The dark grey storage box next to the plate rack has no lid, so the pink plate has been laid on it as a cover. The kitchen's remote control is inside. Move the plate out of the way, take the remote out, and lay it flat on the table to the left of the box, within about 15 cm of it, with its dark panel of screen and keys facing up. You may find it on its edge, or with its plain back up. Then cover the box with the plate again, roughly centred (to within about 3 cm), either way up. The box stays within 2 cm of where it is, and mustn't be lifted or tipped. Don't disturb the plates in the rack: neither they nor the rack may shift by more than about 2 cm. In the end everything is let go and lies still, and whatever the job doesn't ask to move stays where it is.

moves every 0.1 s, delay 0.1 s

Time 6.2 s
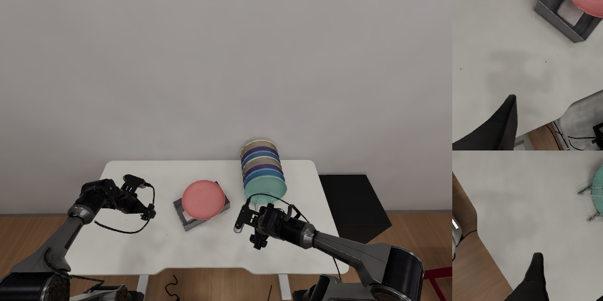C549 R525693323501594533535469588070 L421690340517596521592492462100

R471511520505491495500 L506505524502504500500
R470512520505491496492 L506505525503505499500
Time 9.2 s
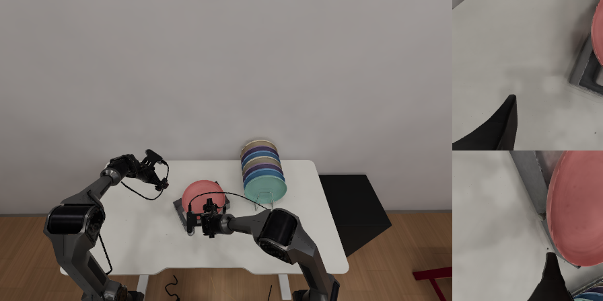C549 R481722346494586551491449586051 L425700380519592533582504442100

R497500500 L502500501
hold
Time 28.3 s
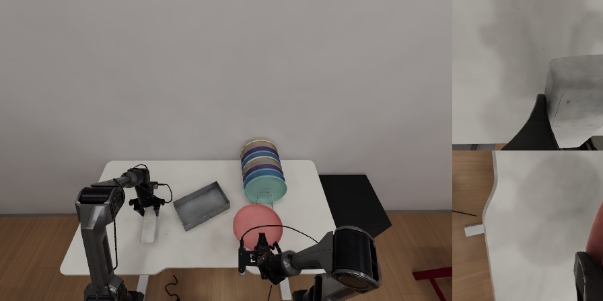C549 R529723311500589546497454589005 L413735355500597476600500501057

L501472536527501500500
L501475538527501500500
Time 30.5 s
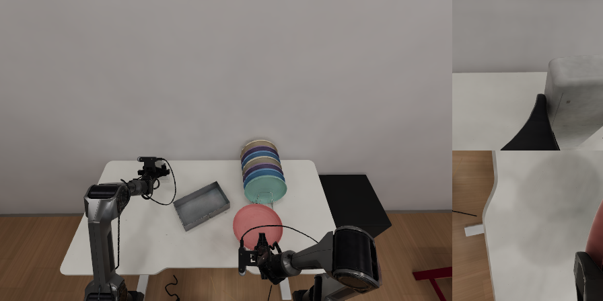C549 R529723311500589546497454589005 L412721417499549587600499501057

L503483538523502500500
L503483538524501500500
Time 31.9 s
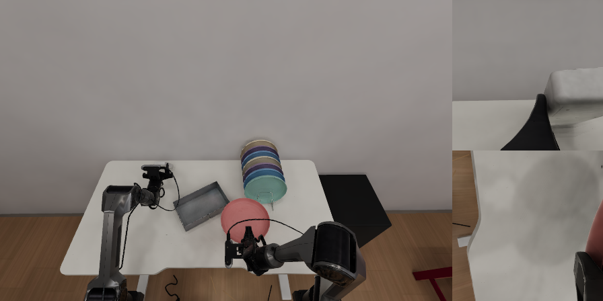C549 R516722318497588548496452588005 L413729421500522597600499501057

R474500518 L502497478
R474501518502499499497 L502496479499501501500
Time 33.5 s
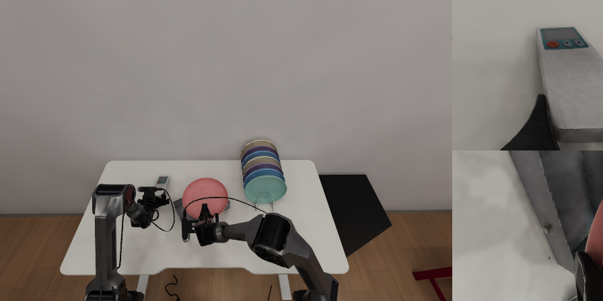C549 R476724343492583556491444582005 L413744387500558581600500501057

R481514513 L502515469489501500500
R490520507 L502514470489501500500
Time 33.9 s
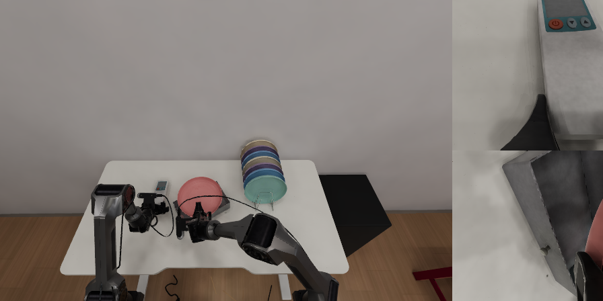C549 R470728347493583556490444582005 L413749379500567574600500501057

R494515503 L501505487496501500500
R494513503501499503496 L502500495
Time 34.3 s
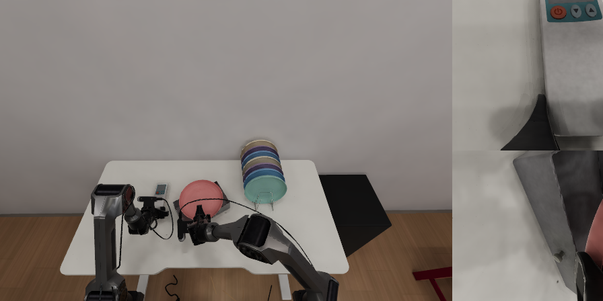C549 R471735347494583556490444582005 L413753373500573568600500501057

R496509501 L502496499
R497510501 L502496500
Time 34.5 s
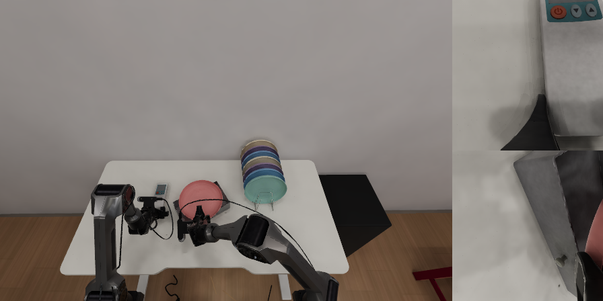C549 R470736347493582556490443582005 L413753373500573568600500501057

R497510501 L502496501
R497509501 L501496502
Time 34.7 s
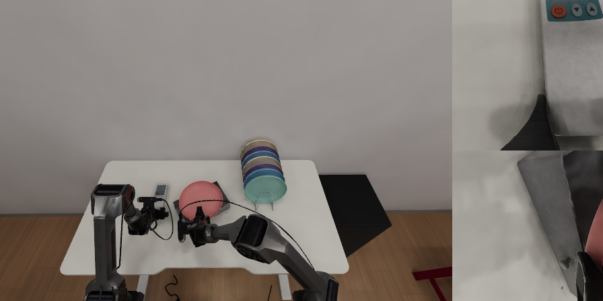C549 R470738347493582556490443582005 L412753372500574568600500501057

R497506501 L501496503
R497504501 L501496503
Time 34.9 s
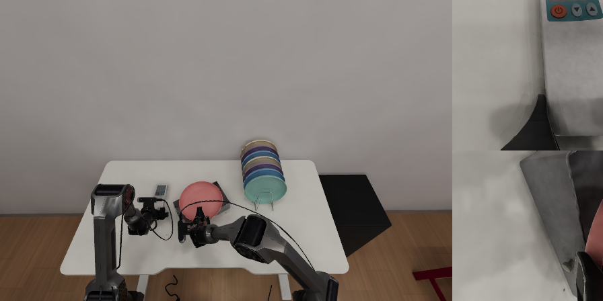C549 R470739347493582557490443582005 L413753372500574568600500500057

R498504500 L501497503
R498504500 L500497503
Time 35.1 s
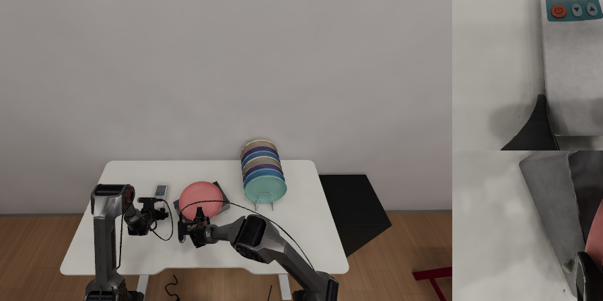C549 R470739347493582557491443581005 L413753372500574568600500500057

R498503500 L500498503
R498503500 L500498502
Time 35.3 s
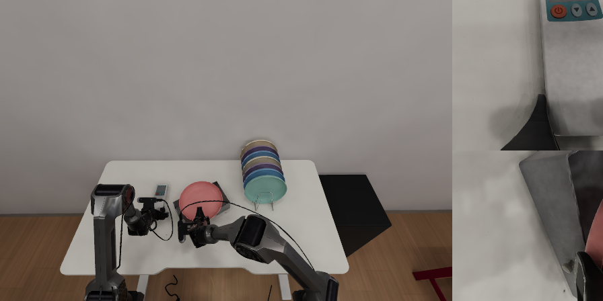C549 R470739347493582557491443581005 L413753372500573568600500500057

R498503500 L500499502
R499503500
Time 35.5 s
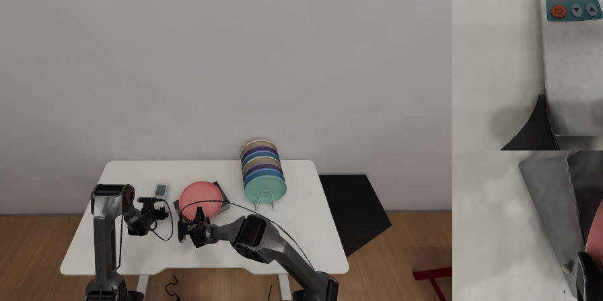C549 R470739347492582557491443581005 L413753372500573568600500500057

R500503499
R500502499
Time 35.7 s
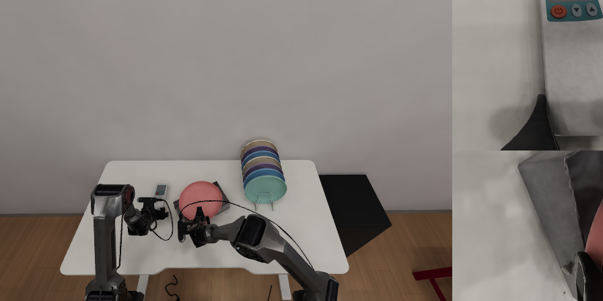C549 R470739348492582557491443581005 L413753372500573568600500500057

R500502499
R500502499
R500502499
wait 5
R501501499500500499537 L500500501500500500523
R501501499500500499537 L500500500500500500523
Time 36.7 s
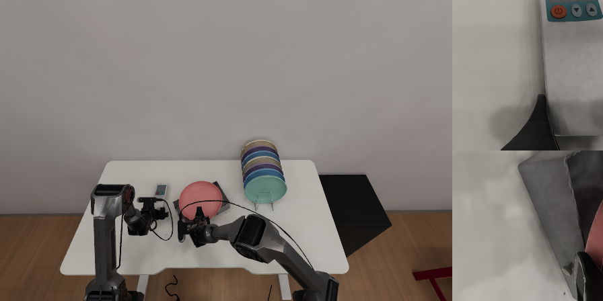C549 R470739348492582557491443581005 L413753372500573568600500500057

R501499500500500500526 L500500499500500500513
R500495502501501501507 L500502497
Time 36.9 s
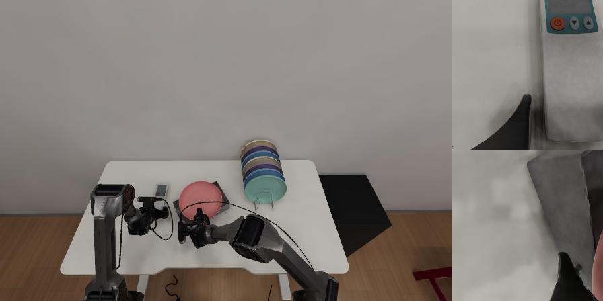C549 R470741347492583556490444582036 L413752373500572569600500500078

R500494502 L500502497
R500494501 L500502497
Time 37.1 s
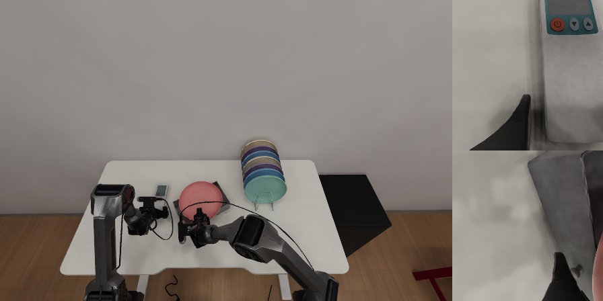C549 R470741347492583556490444582039 L413752373500572570600500500079

R500495501 L500502497
R502483493 L500486491
R504473485 L500470485
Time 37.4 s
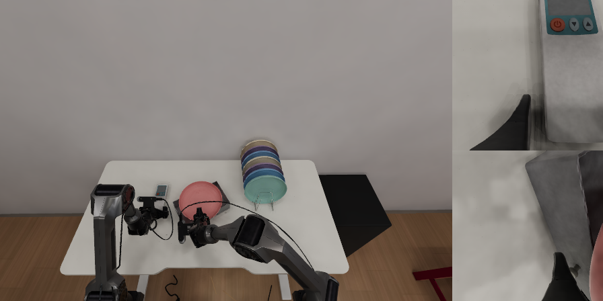C549 R470741347492583556490444582039 L413752373500572570600500500079

R507464483 L500456482
R509461483 L499453482
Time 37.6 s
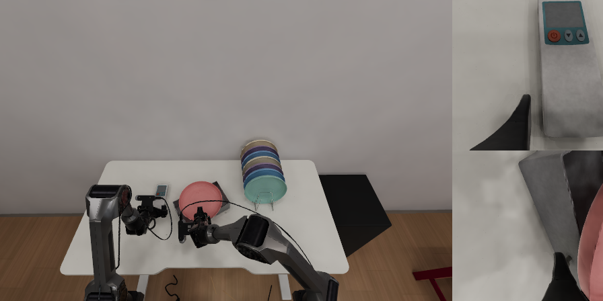C549 R471735346492582557491443582039 L413745372500571571600500500079

R513459486 L500452483
R516459489 L500452484
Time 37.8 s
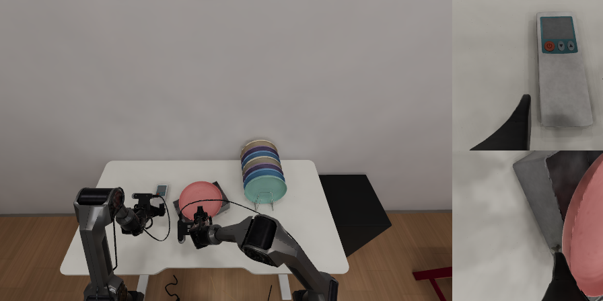C549 R471730344491582557492443581039 L413738370500571571600499500079

R512473492 L500470487497501501500
R507487494 L501489490496501501500
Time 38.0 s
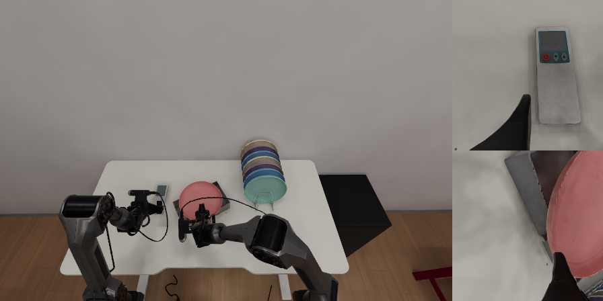C549 R474722342491582557492442581039 L413727368500570571600499500079

R503498495 L501501493496500501500
R501502495 L501504494497500501500
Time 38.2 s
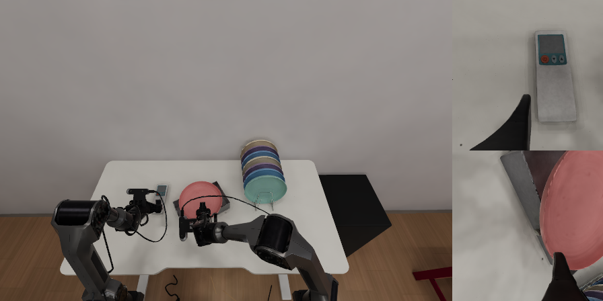C549 R475719342491582557492442581039 L413725367500571571600499500079

R501501496 L501503495
R501501496 L501503496
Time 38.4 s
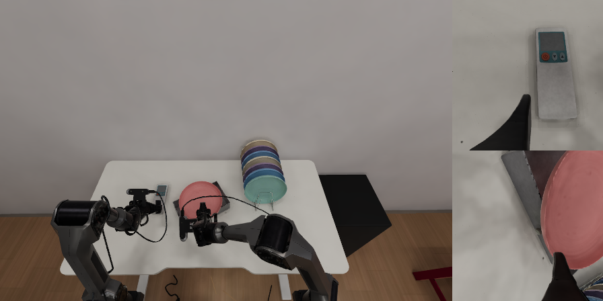C549 R475720342492582557492442581039 L412725367500572570600499501079

R501501497 L501502497
L501502498
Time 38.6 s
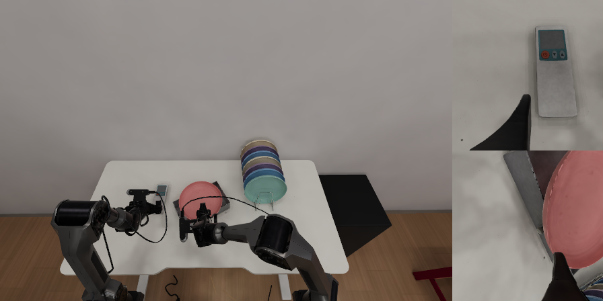C549 R475720341492582557491443581039 L413726366500572569600500500079

hold
hold
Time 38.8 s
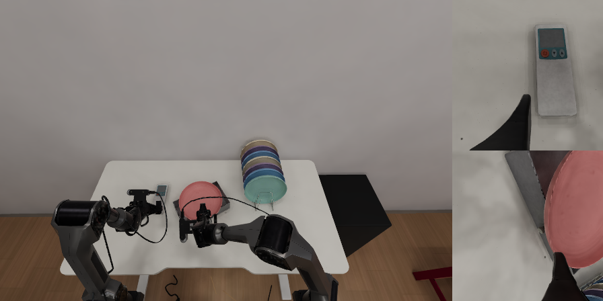C549 R475720341492582557491443582039 L413726366500572569600500500079

hold
hold
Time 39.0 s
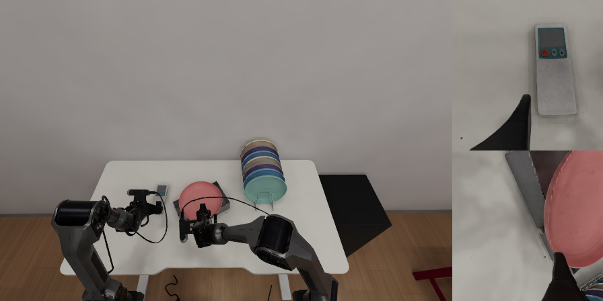C549 R475720341492582557491443581039 L413726366500572569600500500079

hold
hold
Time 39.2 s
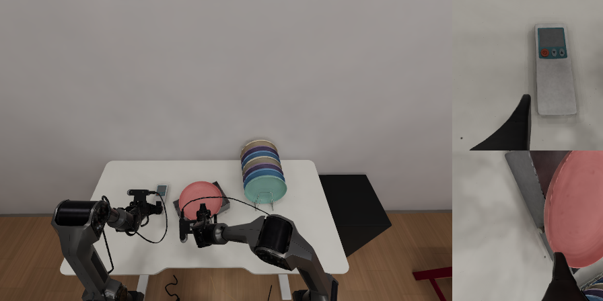C549 R475720341492582557491443581039 L413726366500572569600500500079

hold
hold
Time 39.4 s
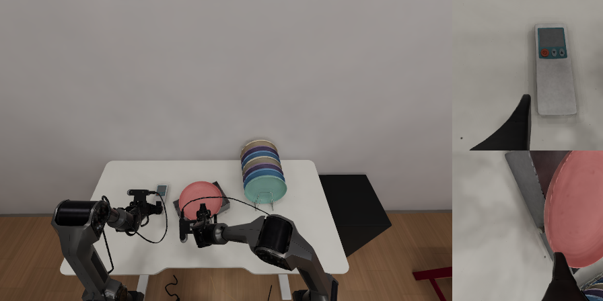C549 R475720341492582557491443581039 L413726366500572569600500500079

hold
hold
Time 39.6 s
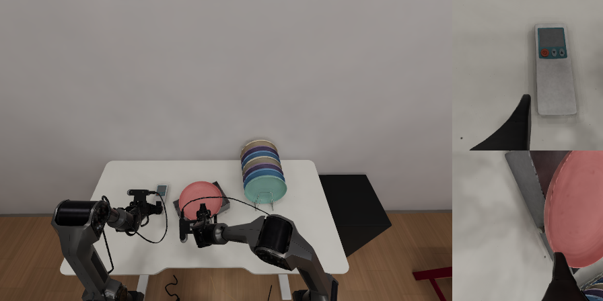C549 R475720341492582557491443582039 L413726366500572569600500500079

hold
hold
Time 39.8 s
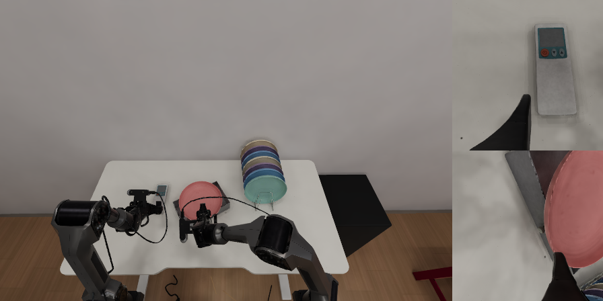C549 R475720341492582557491443582039 L413726366500572569600500500079

hold
hold
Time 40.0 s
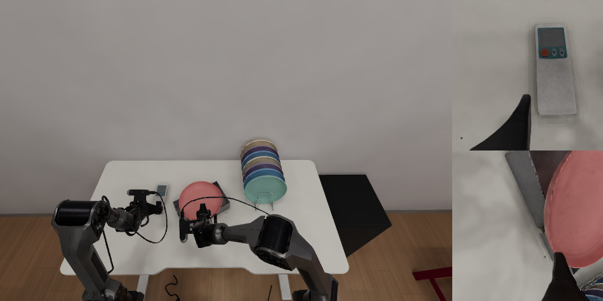C549 R475720341492582557491443582039 L413726366500572569600500500079

done
